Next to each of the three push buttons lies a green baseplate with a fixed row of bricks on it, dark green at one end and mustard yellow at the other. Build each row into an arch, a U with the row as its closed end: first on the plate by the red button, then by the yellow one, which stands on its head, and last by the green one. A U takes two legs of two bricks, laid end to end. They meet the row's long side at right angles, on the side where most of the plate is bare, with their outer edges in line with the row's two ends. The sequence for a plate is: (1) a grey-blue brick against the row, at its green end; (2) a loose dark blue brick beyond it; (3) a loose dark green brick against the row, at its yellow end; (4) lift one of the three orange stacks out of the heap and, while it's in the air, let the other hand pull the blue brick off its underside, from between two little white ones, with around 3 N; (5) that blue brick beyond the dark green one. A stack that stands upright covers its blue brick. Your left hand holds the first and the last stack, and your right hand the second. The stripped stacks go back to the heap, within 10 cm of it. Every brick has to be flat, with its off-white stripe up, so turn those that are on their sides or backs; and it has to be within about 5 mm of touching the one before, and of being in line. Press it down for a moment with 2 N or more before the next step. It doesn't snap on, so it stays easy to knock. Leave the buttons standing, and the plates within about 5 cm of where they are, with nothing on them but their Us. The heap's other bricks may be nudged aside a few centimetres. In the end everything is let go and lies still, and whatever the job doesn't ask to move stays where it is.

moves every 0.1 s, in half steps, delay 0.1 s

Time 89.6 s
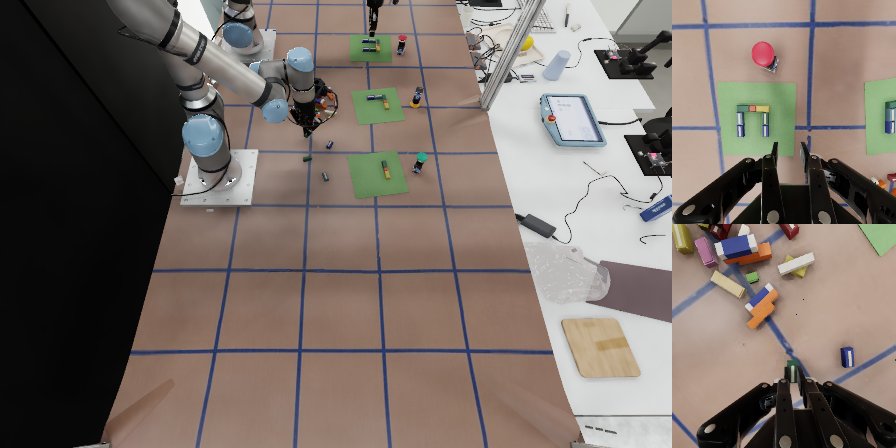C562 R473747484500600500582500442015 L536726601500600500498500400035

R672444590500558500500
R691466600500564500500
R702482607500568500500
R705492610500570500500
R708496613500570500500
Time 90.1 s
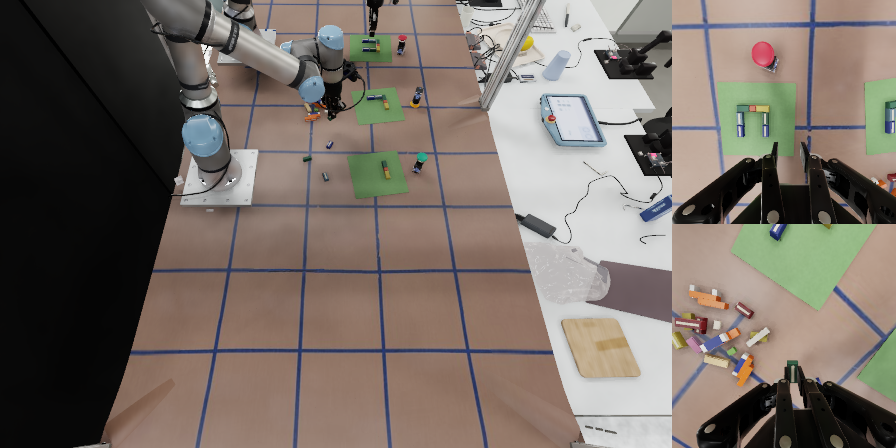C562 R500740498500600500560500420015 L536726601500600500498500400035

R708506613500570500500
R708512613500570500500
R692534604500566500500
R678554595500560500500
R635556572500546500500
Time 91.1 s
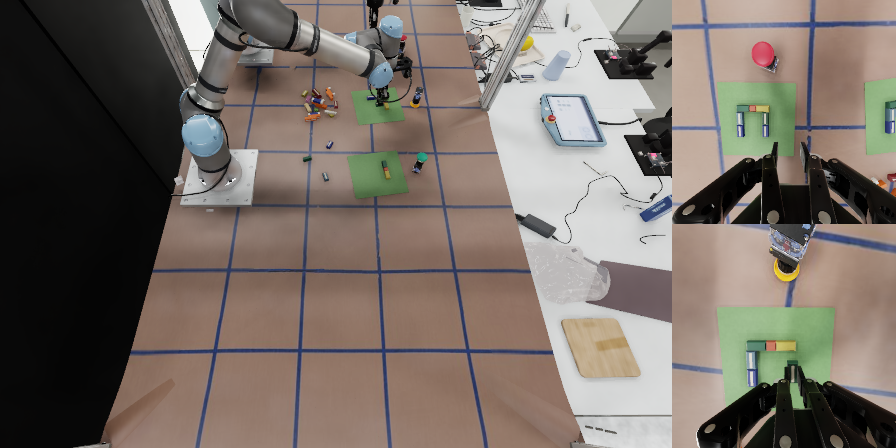C562 R542749521500600500515500401015 L536726601500600500498500400035

R503502503
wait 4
R500504500
R502510499
R504520500
R506530500
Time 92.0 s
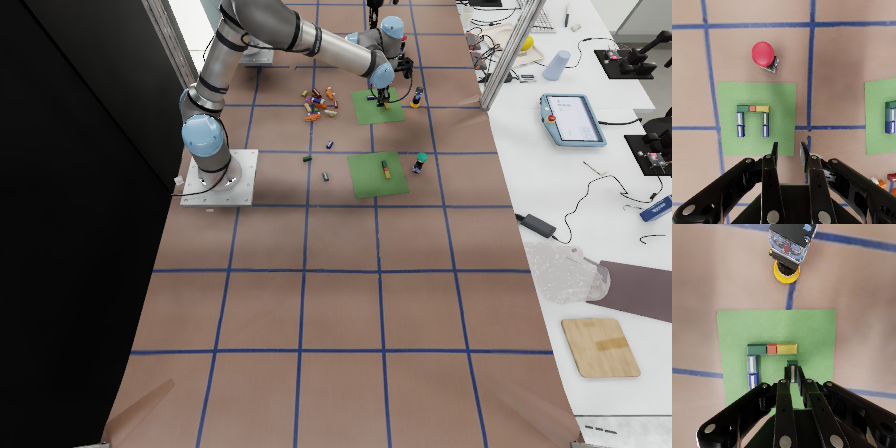C562 R543750521500600500513500401015 L536726601500600500498500400035

R509530501
R509526501
R508518499
R506512500
R506510498
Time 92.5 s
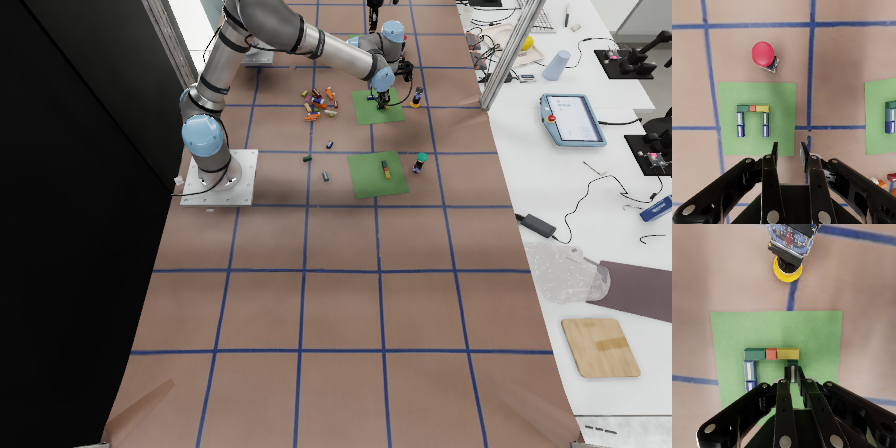C562 R544754521500600500513500401015 L536726601500600500498500400035

R504510499
R503510497
R501510497
R501508497
R499508498
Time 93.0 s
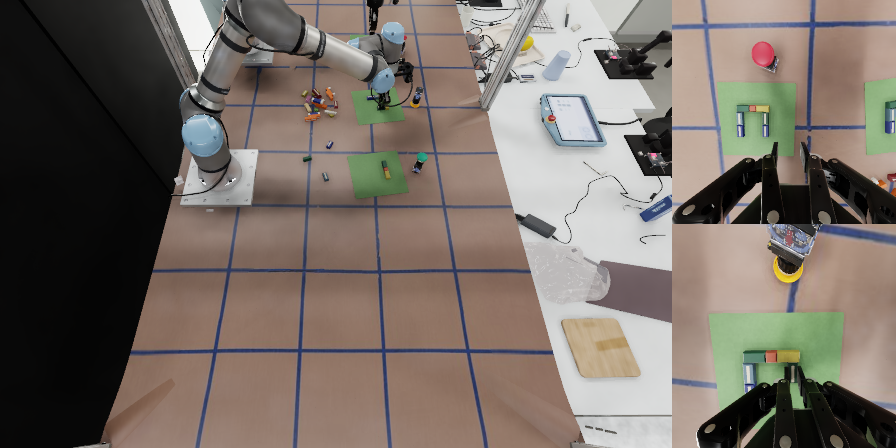C562 R544755522500600500513500401015 L536726601500600500498500400035

R499508496
R499508496
R499508496
R499508496
R499508496
R497506497
R497506497
R497506497
R497506497
R497506497
R497506497
R497506497
R497506497
R497506497501500502512
R497504497501500502512
R497498497501500502512
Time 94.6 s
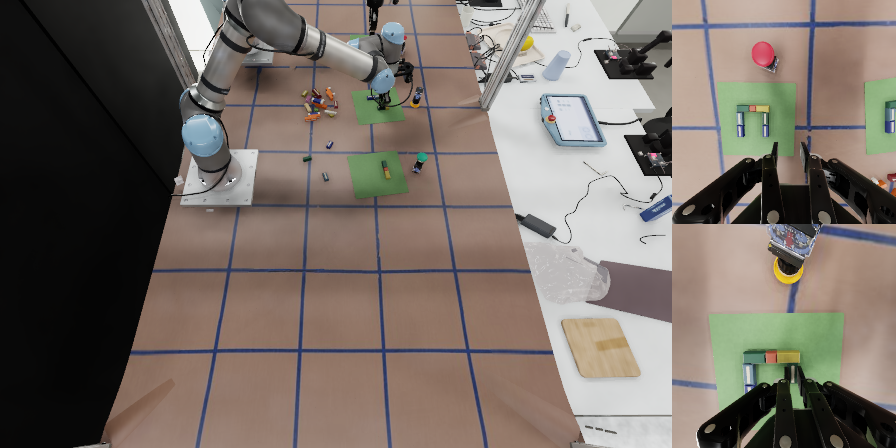C562 R544755522501600500513500401015 L536726601500600500498500400035

R497492497501500502512
R484458493500510500500
R471428492500520500500
R424414486500550500540
R381412479500576500540
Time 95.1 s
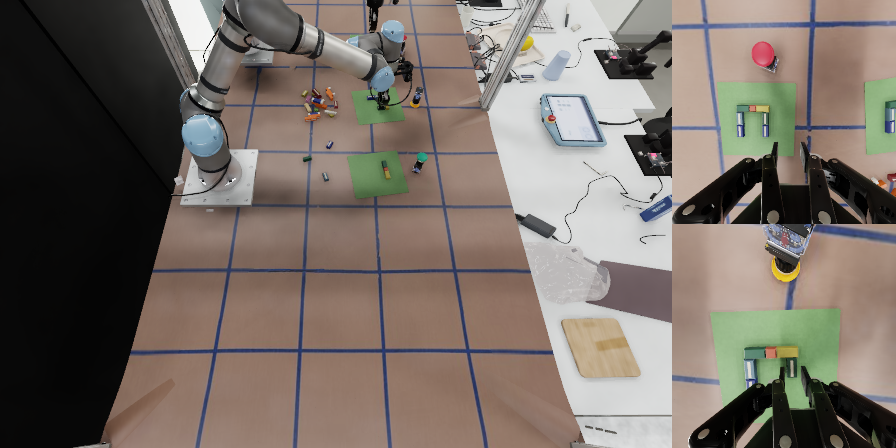C562 R542750521500600500508500400027 L536726601500600500498500400035

R334434474500604500540
R302454471500624500540
R282474468500636500534
R271486466500644500518
R265494464500646500508
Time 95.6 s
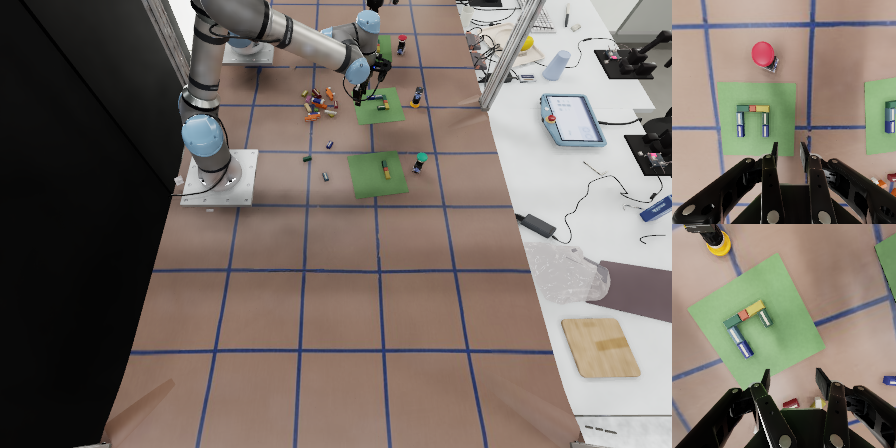C562 R515742517500600500451500413067 L536726601500600500498500400035

R263496463500648500508
R279504465500638500500
R297510467500628500500
R344516474500598500500
R388518481500572500500
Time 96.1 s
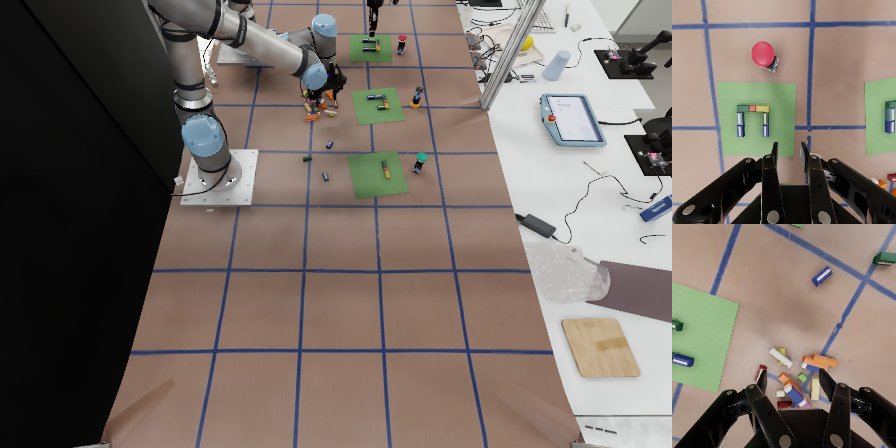C562 R485742513500600500408500461075 L536726601500600500498500400035

R431514488499544498500
R461510494499524498500
R480506497499512498500
R490502497
R496500500
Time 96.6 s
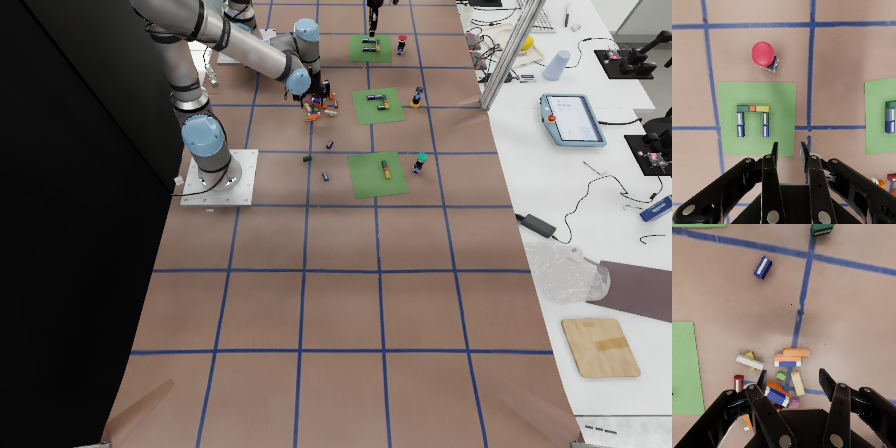C562 R474744511500600500401500485075 L536726601500600500498500400035

hold
hold
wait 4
R502504489 L496500491497504503500
R505506479 L493500481496508506500
R504518477 L481500439486526518500
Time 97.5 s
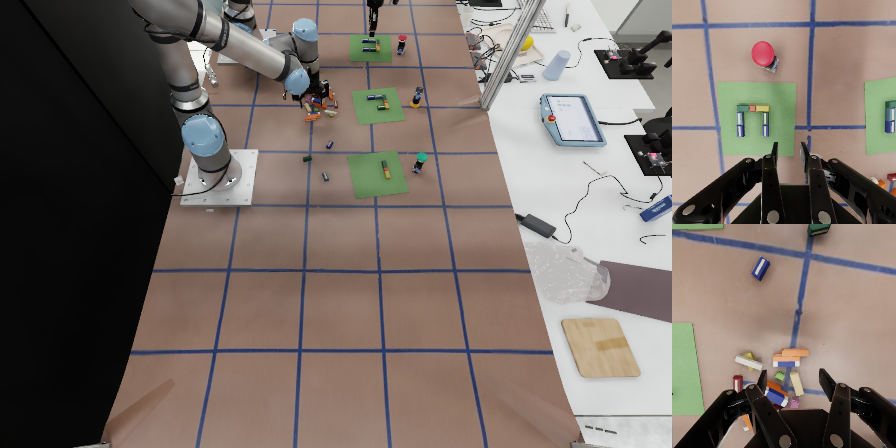C562 R473744511500600500401500485075 L536726601500600500497500400035

R505528479 L467500397475542531500
R503542486 L452498347461562543500
R501554491 L439498309447576552500
R500556496 L430498285434586556500
R499554498 L426496269425590555500
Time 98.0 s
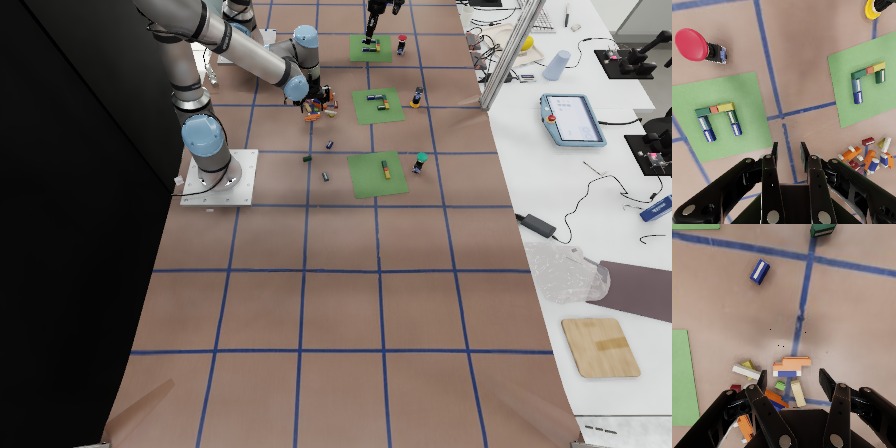C562 R474749508501600500401501485075 L529727581478596485472479406035

R499546498 L423496262414588550500
R499540498 L422496258407584547500
R499532498 L422496258399578543500
R500526500 L423496260395572540500
R500518500 L432502284401560534500
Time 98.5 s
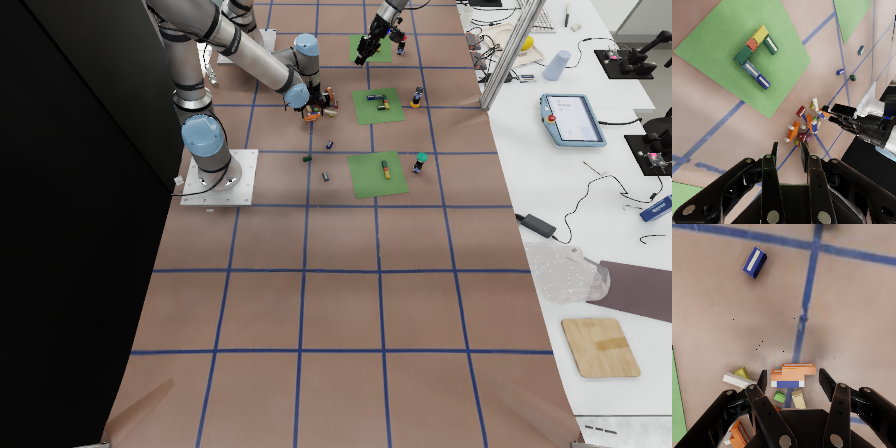C562 R474755508501600500401501485075 L518726545443573463448433447035

R500512500 L439506307410550528500
R500508500501500502486 L457508360433534520500
R500504500501500502486 L470508405453520512500
R499502498501500502486 L483506444472512506500
L490504469484506504500
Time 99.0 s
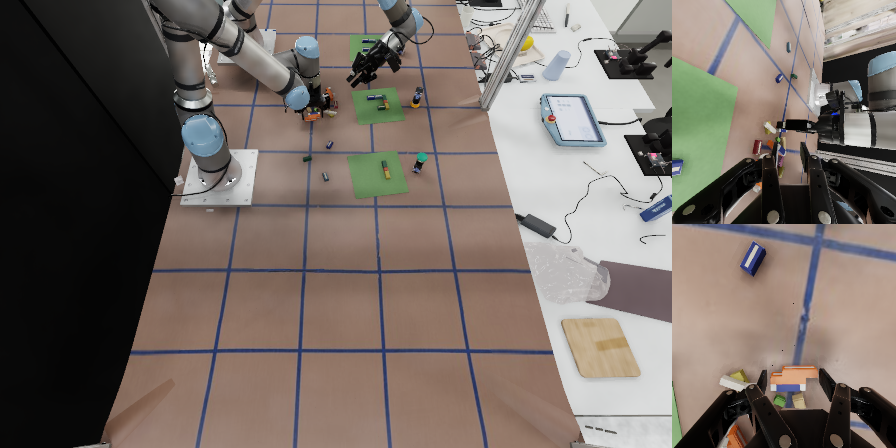C562 R474757508500600500401500485069 L510727523427550453450415486035

R500480500 L496502484492502501500
R499460498 L499502492
R511422500502506493500 L500500496
R525390503503512486500
R567382508509530462500
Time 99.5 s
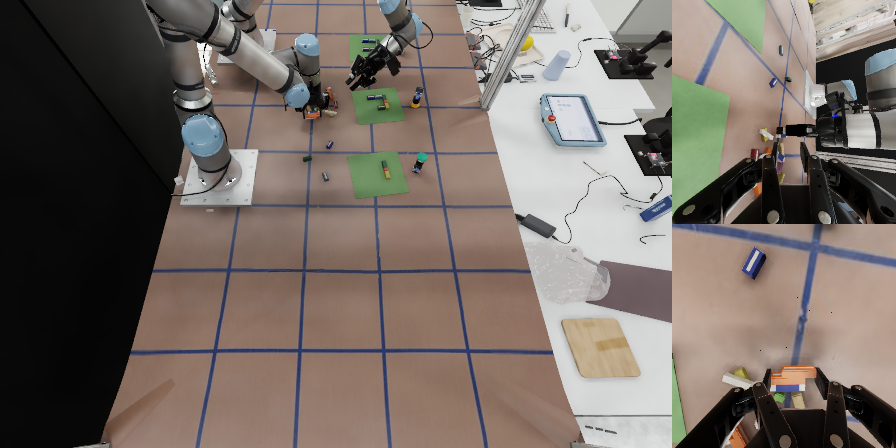C562 R474751508501600500401501486064 L510727521426547452451414491035

R605380511516546442500
R636408514525560426500
R652434517534566416500
R630458514533556430500
R599474511528544444500
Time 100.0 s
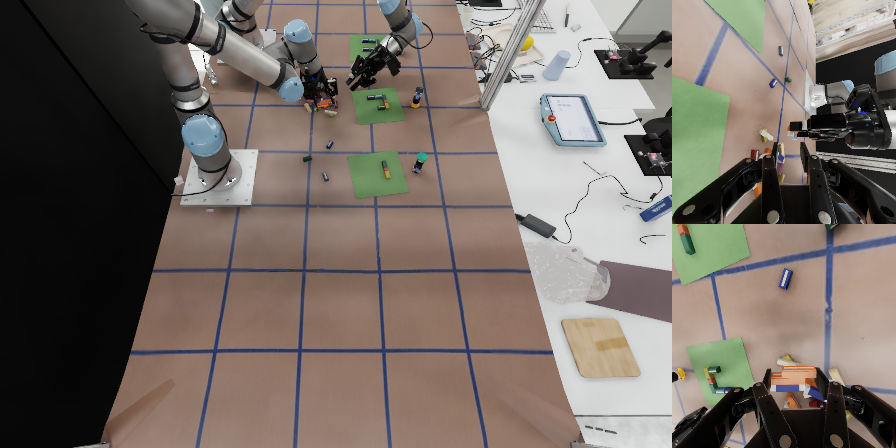C562 R492738510534594506407533514064 L510727520426547452451414491035

R562484506519528465500
R533490502511516479500
R517494500505508490500
R506496500502504495500
hold
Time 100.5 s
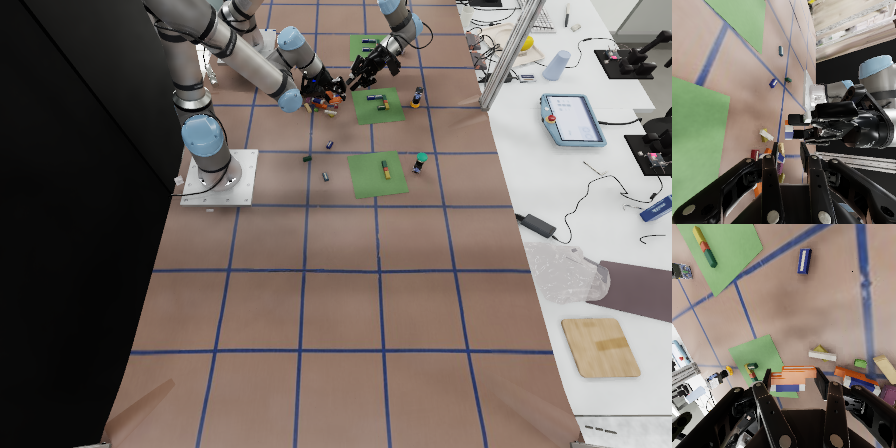C562 R500736511548587509415545528064 L510727520426547452450414491035

hold
hold
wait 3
L495502498
L492506495
L478512487498504501500
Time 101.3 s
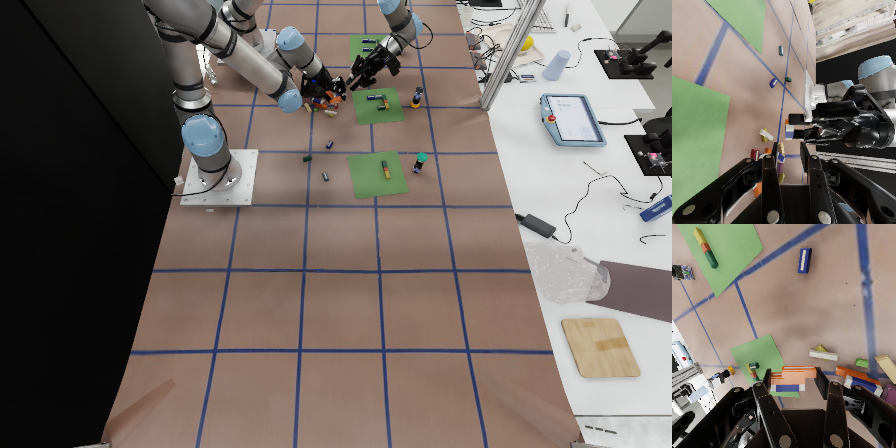C562 R500736511549587509415545528064 L510727520426547452451413491035

L465518477496504500500
L460520475496504500500
L460520473496504500500
L462518474
L465516477
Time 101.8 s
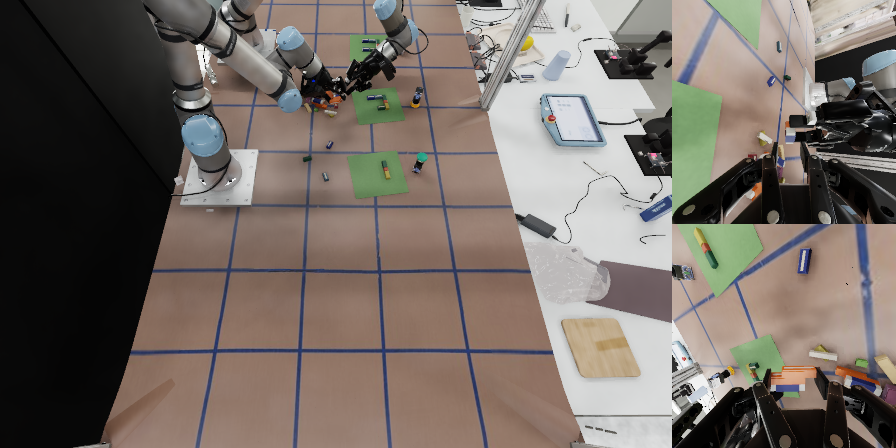C562 R500736511549587508415545528064 L504731517425546453451413493035

L473512480
L479510484
L488506490
L493502494
L496500495499500498479
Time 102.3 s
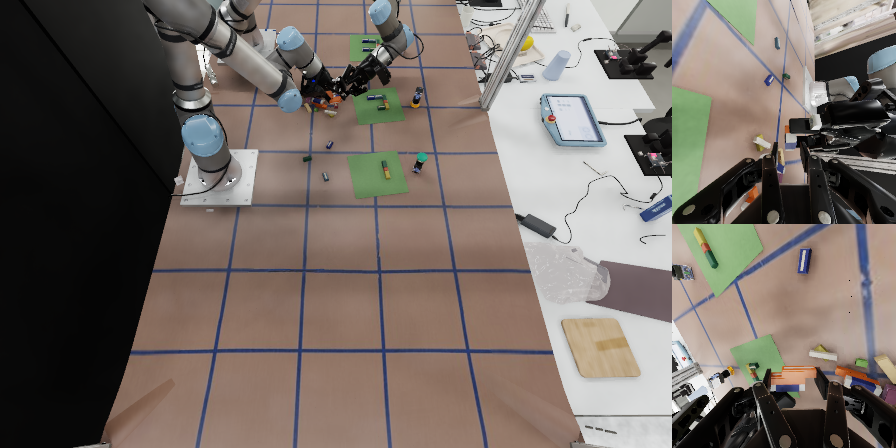C562 R500736511549587509415545528064 L501733515425546453451413494035

L499498496499500498479
L499496498500500500479
hold
L501498502500500500493
L501498504
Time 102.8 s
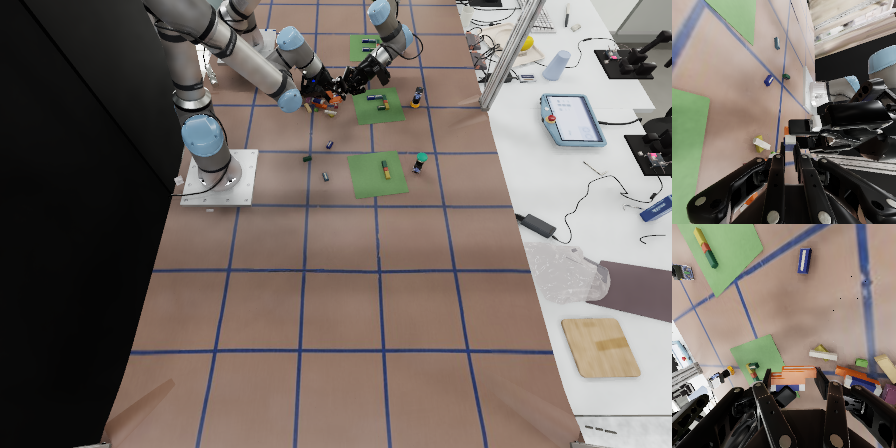C562 R500736511549587509415545528064 L500733515425546453451413494015

L504496509
L505496518
L506496521
L507496525
L511496528
L513494529
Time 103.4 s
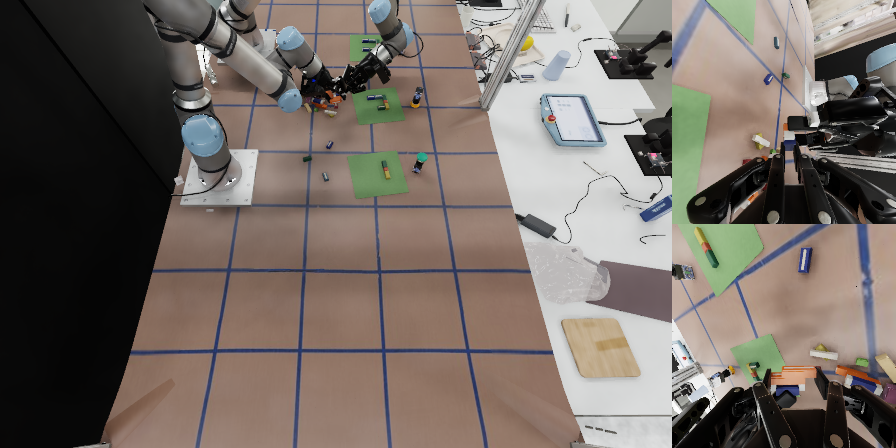C562 R500736511549587509415545528064 L501732517425546453451413494015

L520490535
L525486537
L524486534
L520488529
L514492520
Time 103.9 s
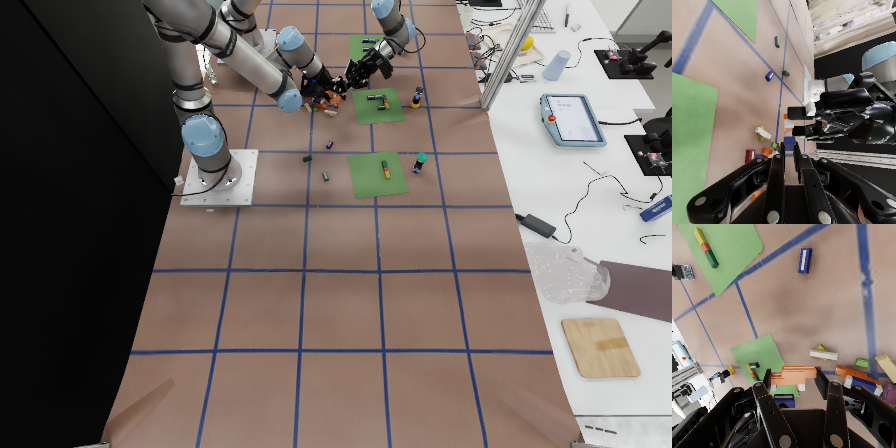C562 R500736511549587509415545528064 L504730522425546453451413494015

L509496513
L505498509
L504500505
L503500503
L503502503
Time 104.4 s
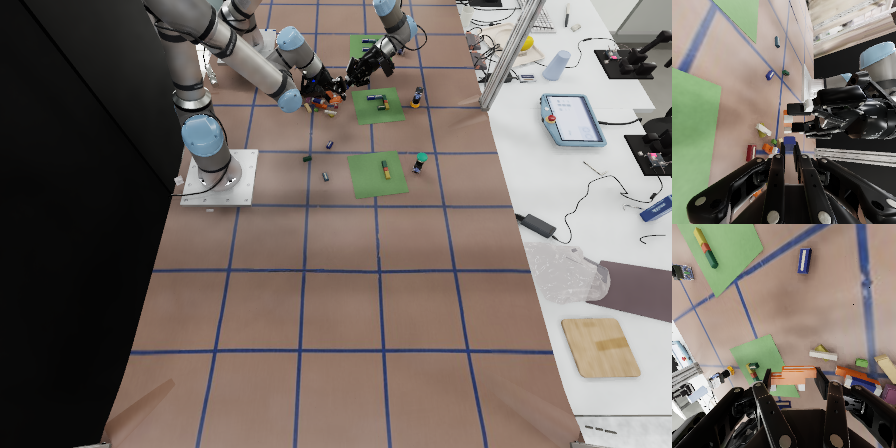C562 R500736511549587509415545528064 L505729523425546453451413494015

hold
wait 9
R494504500497496503500 L504498505499498496500
R485506499495494508500 L508498510497498493500
R447524495485478529500 L533506535491494471500
R412538493476462548500 L557510559488490451500
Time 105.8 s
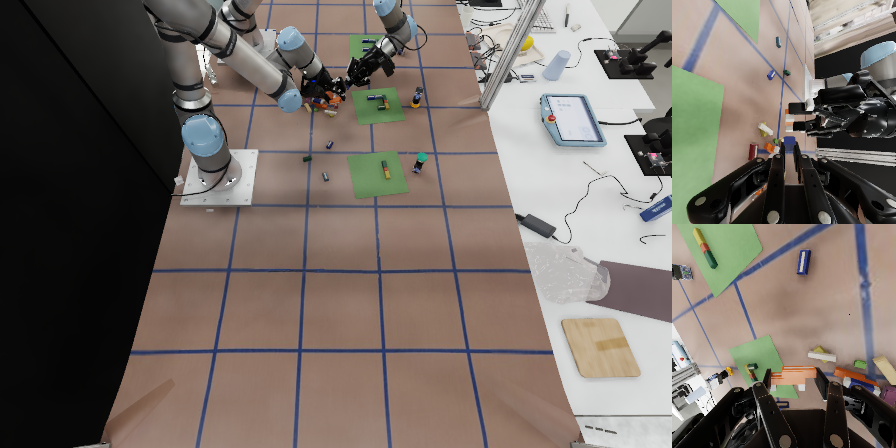C562 R499737510547588508414543526064 L506730524426547452449414494015

R375558488470446567500 L586530589482484425500
R349572485469434581500 L608546613479480405500
R361578485475440574500 L625562630475478392500
R382580488481450563500 L633572640474478383500
R420568492489466543500 L634576641476478383500
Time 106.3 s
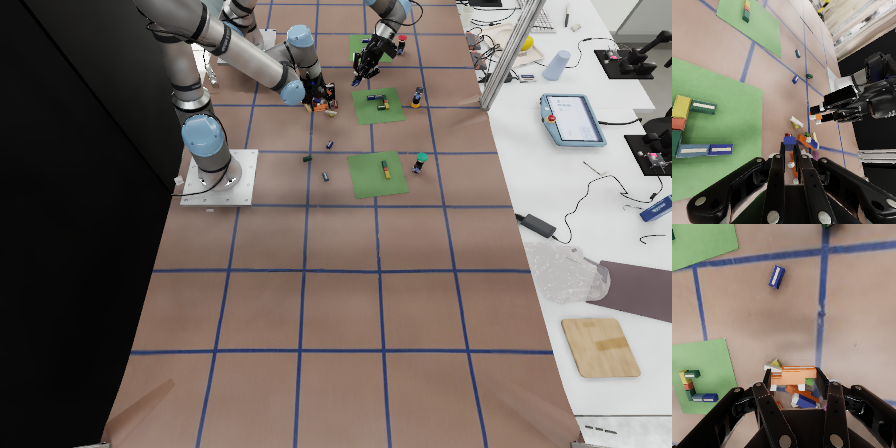C562 R480747509512599502401512495064 L520737539457567440418443496015

R451560495494480528500 L631578640478478382500
R473546497497488514500 L610574618483482399500
R487536499498494507500 L589568599486486418500
R494526500 L560550567491490443500
R496520500 L535540542495494465500
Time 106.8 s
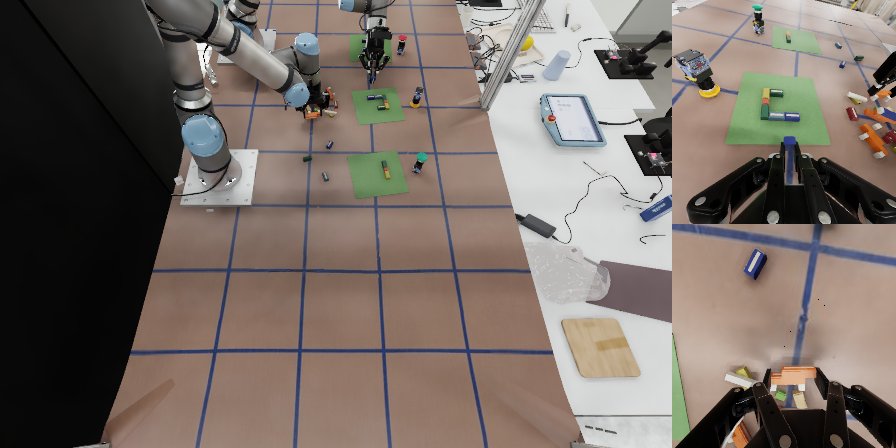C562 R474755508500600500401500486064 L538749557501572431401492490015

R498514501 L518528523497496482500
R498508501 L509520512499498492500
R498504501501500502511 L502516506
R498502501500500500511 L501512504
R498502501500500500511 L501508502
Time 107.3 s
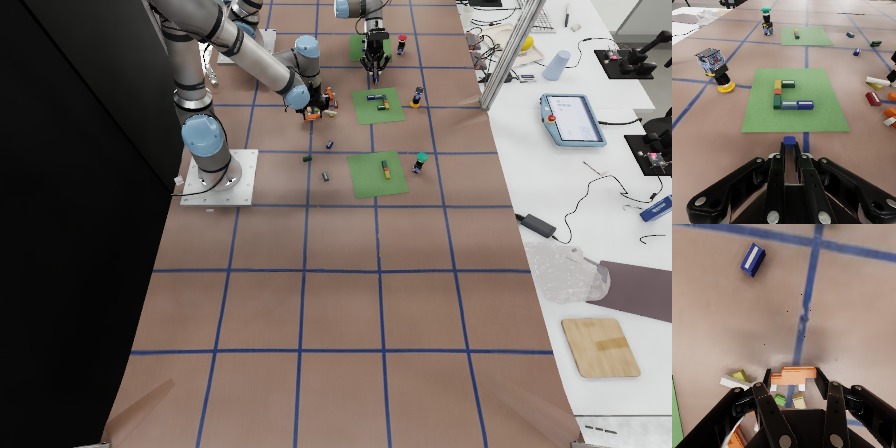C562 R474756508500600500401500486064 L540753559508571430401499489015

R500502500500500500511 L501504502
R500496500 L501502502500500500521
R500490500 L500500500500500500521
R500464500 L500498500500500500522
R500438500 L500498500500500500521
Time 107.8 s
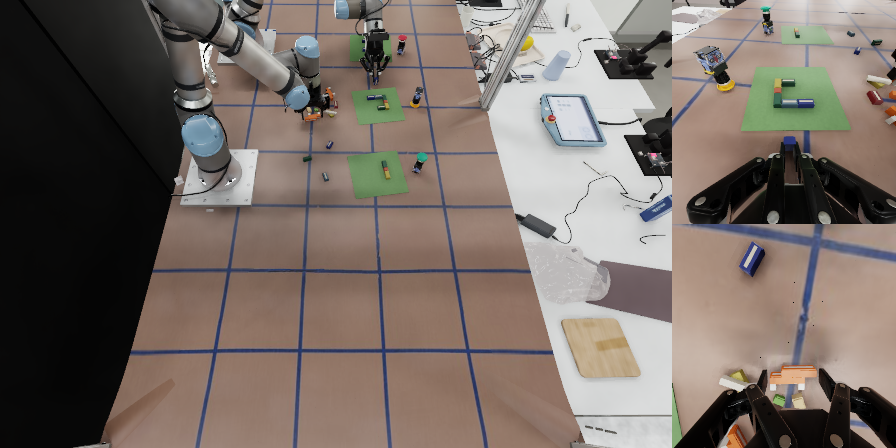C562 R474756508500600500401500486074 L540753560508571430401500489021

R503422501 L500476500511500500509
R503416501 L500456500522500502500
R503434501 L501446497546500504500
R501454502 L502442495569500506500
R501472502 L502456493589500509500
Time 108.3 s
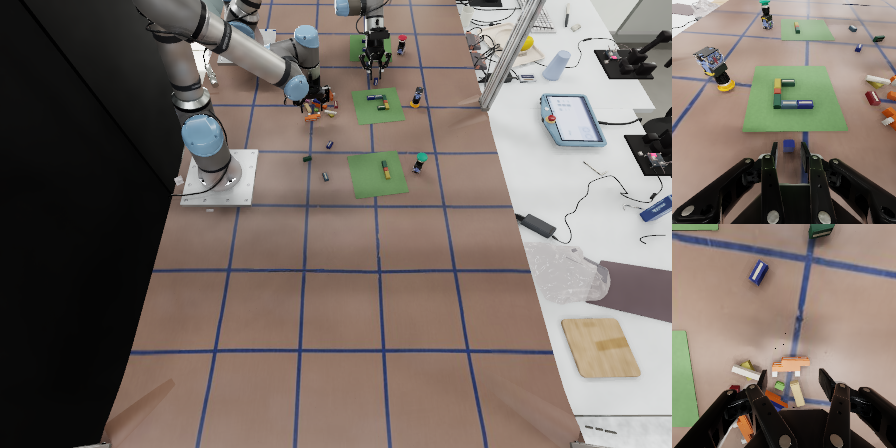C562 R474746508500600500401500486074 L540749560506579439401499489036

R501484502 L502468493602500510500
R500490500 L503476492602500510500
R502494499 L504482494597500508500
R502496499 L504484494577500505500
R503498501 L503490497557500504500
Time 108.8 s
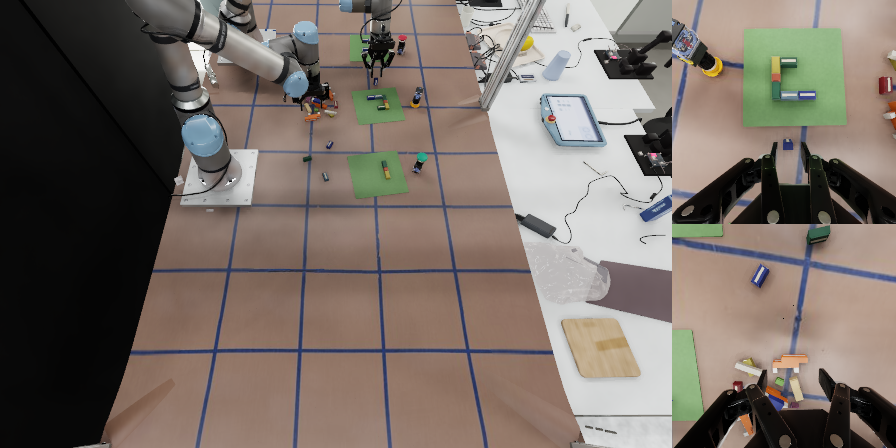C562 R474744508500600500401500486074 L540746559501599485401499489036

R502498499 L501494497535500502500
R500500500 L501496497520500501500
L501498497511500500500
hold
hold
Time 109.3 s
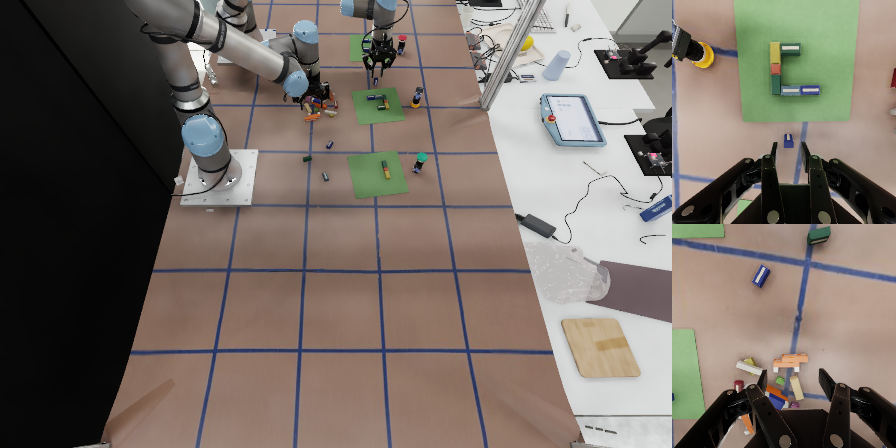C562 R474744508500600500401500486074 L541746559500600499401500489036

hold
hold
hold
hold
hold
R500494496500494500460 L500500500503500501500
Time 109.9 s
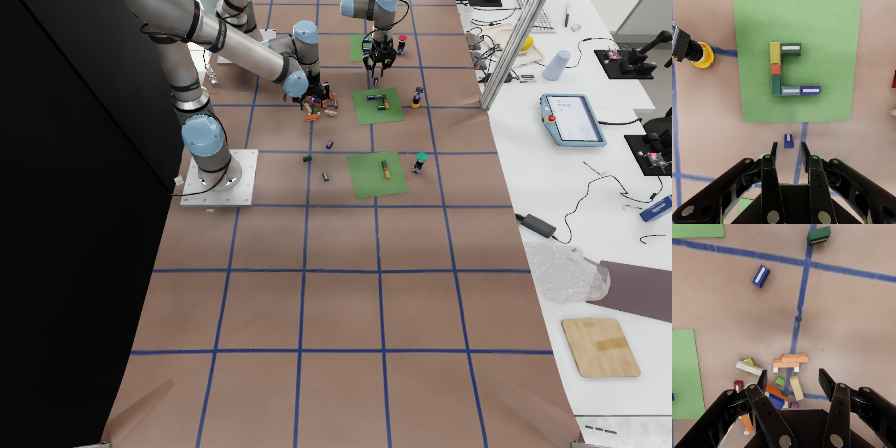C562 R474744508500600500401500486074 L541745558500600501401500489036

R503488490500488500460 L500500500507500502500
R507486467500460500460 L499500498525500503500
R511484446500432500490 L499500498543498507500
R516488419500396500474 L500500496567498508500
R520490396500368500490 L502502493586496512500
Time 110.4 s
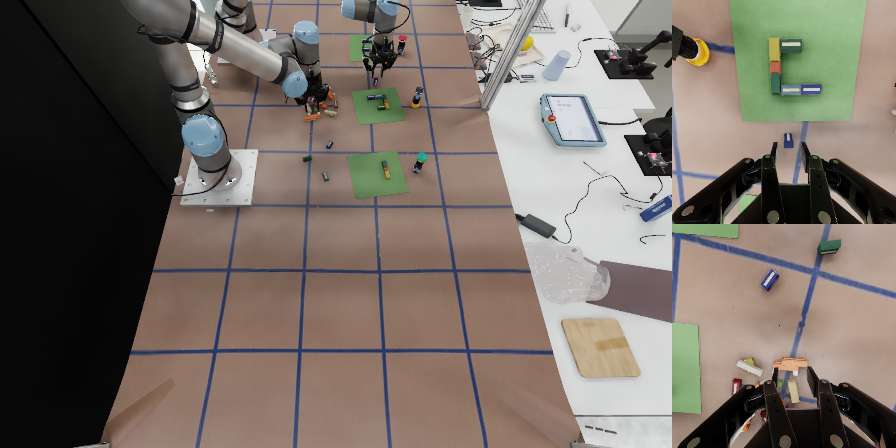C562 R475742504500600500406500467034 L541746558498599512401499488036

R523494382500348500500 L501510491599496511500
R525496370500336500500 L503520490605496511500
R527498363500326500500 L503530490593498509500
R528498356500316500500 L503540490580500508500
R528498350500308500500 L503540492555500504500
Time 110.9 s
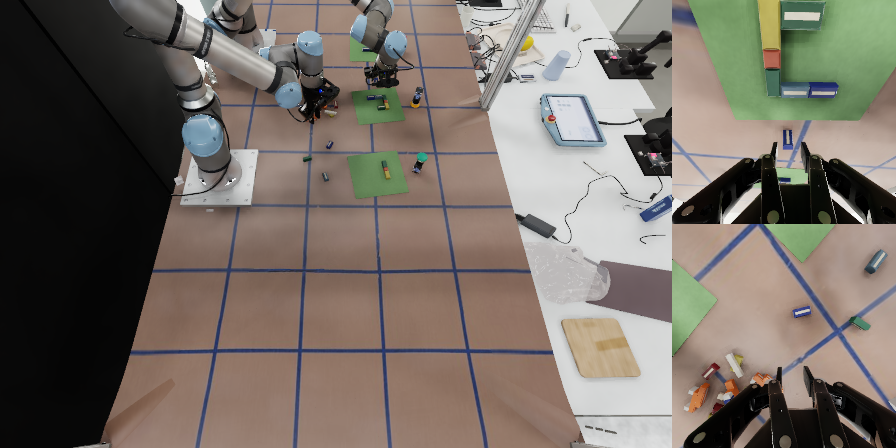C562 R478742488500600500449500414034 L541749557491581558401499485036

R530500343500298500500 L502536495536500503500
R530500334500288500500 L501526497520500501500
R532500327500280500500 L502516499511500500500
R534500320500270500500 L500510500504500500478
R533500312500260500500 L500504500503500501478
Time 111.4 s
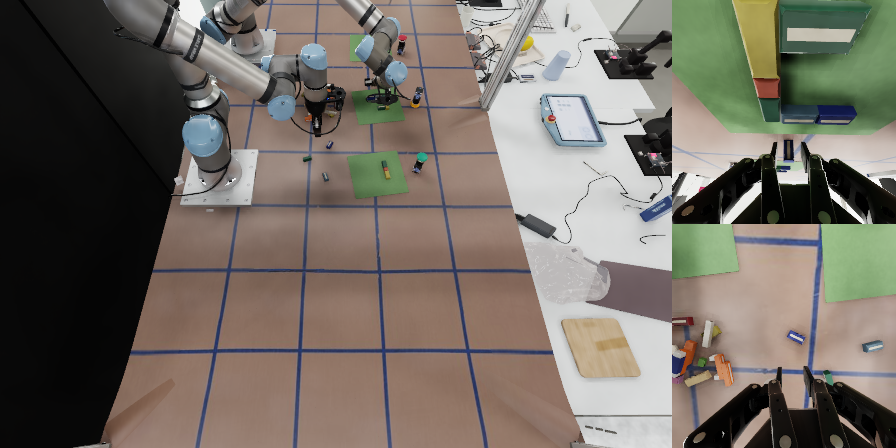C562 R481742474500600500511501401034 L541753557490571569401500485036

R534500305500252500500 L500502500502500499478
R536500298500242500500
R537512295500240500500 L500490500500500500491
R536524293500236500500 L500480500
R532534310500258500500 L498452490496494484500
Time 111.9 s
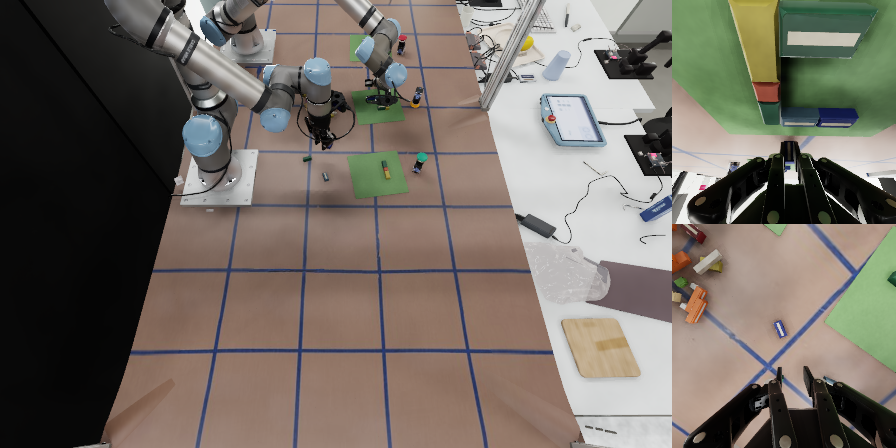C562 R485742456499600501578501437034 L541753557490571570401500485015

R529546326500280500500 L498426479490488469500
R522544352500312500500 L495424453477468434500
R517540378500344500500 L489432432463452403500
R512534403500376500500 L485452411447432379500
R509526428500410500500 L484468397432420363500
